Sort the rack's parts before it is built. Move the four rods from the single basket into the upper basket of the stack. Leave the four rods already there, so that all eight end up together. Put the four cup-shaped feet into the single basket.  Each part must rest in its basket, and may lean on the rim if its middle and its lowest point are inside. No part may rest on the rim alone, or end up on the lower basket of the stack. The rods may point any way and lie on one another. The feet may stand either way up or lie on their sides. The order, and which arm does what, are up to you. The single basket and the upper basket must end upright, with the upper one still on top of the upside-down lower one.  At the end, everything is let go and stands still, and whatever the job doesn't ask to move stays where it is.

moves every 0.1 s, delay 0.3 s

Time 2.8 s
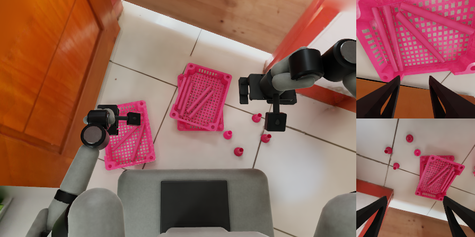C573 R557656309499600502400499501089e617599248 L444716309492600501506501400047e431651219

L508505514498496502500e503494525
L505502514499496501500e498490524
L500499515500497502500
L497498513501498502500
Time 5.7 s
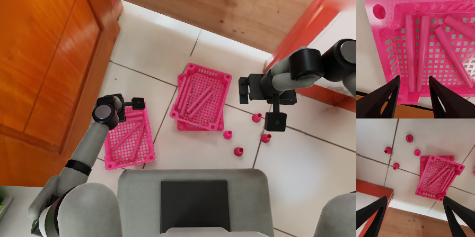C573 R557656309499600502400499501089e617599248 L447731320499600500518500402047e434648236

L505499503501501499460
L504499504501501499460
L503499502500501499471
L504499502500500499471
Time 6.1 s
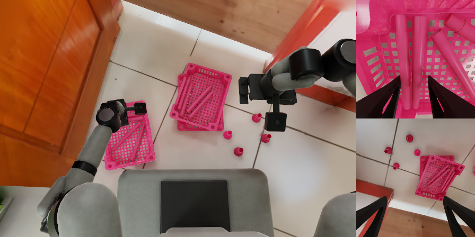C573 R557656309499600502400499501089e617599248 L447736319500600499517499402030e437650237

L503499502500500500471
L502489502
L499479503
L501466502500502500490
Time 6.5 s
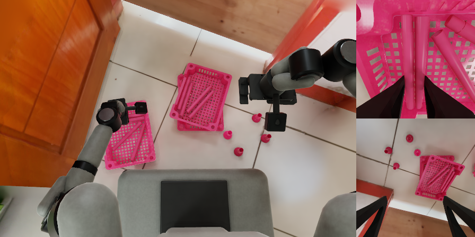C573 R557656309499600502400499501089e617599248 L448736320500600499517499401030e437650237

L498461498
L505461499500508501490
L511466501501513501490
L514473503501517501490
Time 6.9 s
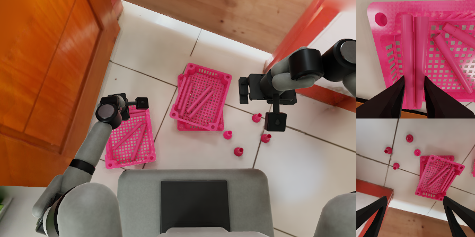C573 R557656309499600502400499501089e617599248 L450723322500600501515501401030e434648236

L517478504501518500490
L509489500500511500490e491487505
L501496498500503501490e493491503
L495500498
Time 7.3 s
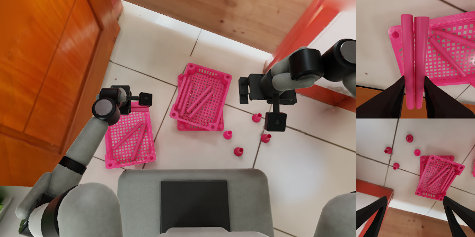C573 R557656309499600502400499501089e617599248 L455713324501600505497505400030e429644236

L496501499
L498501500
L498500500
hold
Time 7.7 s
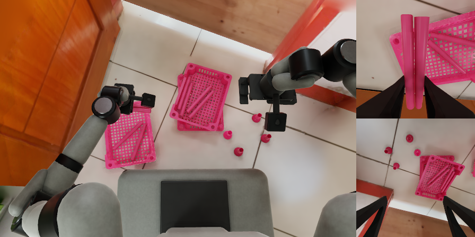C573 R557656309499600502400499501089e617599248 L457711324501600504491505401030e427641237

L498500500
hold
hold
hold
L508500503500501500490
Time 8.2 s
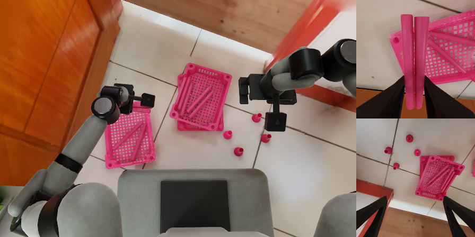C573 R557656309499600502400499501089e617599248 L457711324500600505491505401030e427641238

L516500506500502500490
L527499510501503499490
L536497513501504498490
L539497513501504499490
L538496513501504499490e517501520
L538496513501504499490e517499521
